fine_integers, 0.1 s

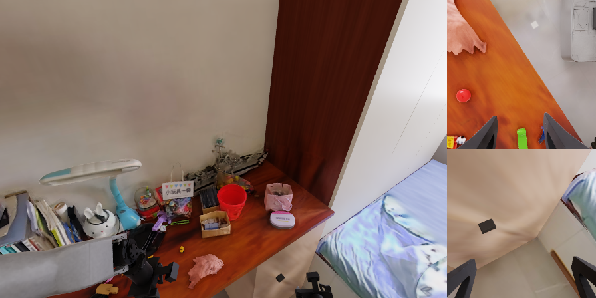R 601 -285 -114, 80 -6 -60, 2 -99 13, 89. L 483 272 142, 0 -29 -96, -100 3 -1, 42. Base. Head 0 33. Camera 153 58 883, 83 1 -55, 0 -100 -1
60135,-28453,-11361,27167,1189,13586,8931,48335,27243,14206,20317,-20969,3097,4245,0,0,0,0,5813

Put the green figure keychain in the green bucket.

60145,-28471,-11346,27156,1181,13585,8931,48319,27229,14210,20315,-20969,3092,4154,958,-207,-122,0,5813
